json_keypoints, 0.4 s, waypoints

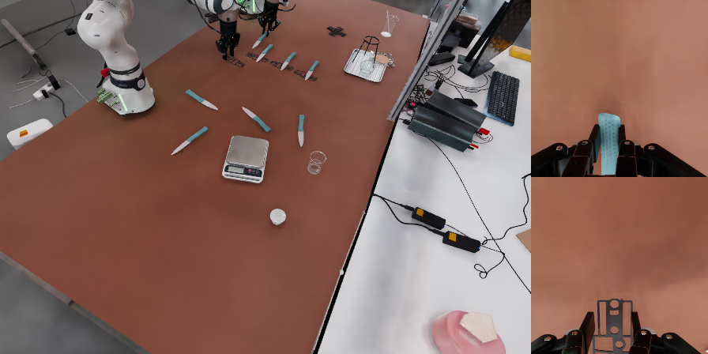R 165 -74 64, -2 -1 -100, 22 98 -2, 43. L 196 265 41, -12 0 -99, 99 2 -12, 22. Camera 866 -1163 848, -21 55 -81, 88 46 8
{"right": {"points": [167.8, -72.4, 184.0, 158.1, -104.7, 64.6, 171.8, -43.7, 63.4]}, "left": {"points": [210.4, 264.9, 159.7, 217.2, 265.0, 38.1, 175.4, 264.2, 43.0]}}

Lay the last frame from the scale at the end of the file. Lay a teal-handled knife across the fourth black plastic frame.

{"right": {"points": [115.1, 13.2, 178.7, 114.9, 0.8, 58.8, 116.3, 23.4, 58.6]}, "left": {"points": [210.5, 263.8, 161.5, 206.8, 263.3, 41.1, 187.0, 262.8, 43.4]}}
